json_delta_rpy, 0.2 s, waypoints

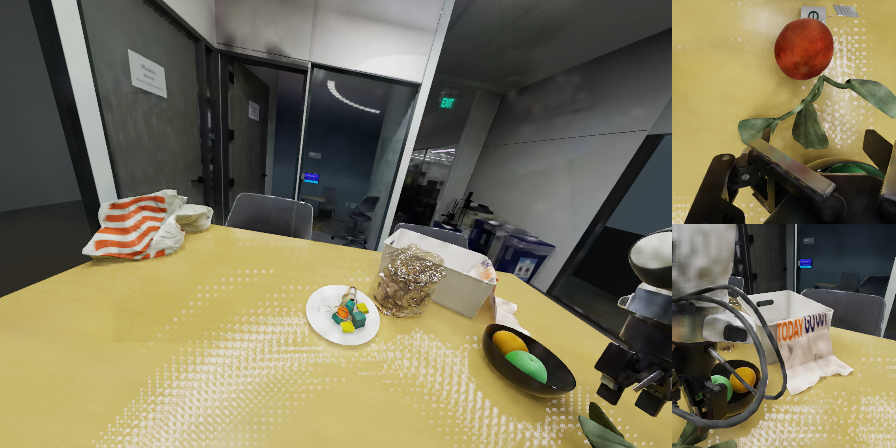R 258 -107 104, -21 19 -96, 9 98 17, 88. Camera 87 515 444, 94 -13 -32, -8 -98 17

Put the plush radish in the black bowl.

{"arm": {"position": {"x": -62.0, "y": -0.9, "z": -2.0}, "rotation": {"roll": 4.6, "pitch": 1.6, "yaw": 3.6}}}
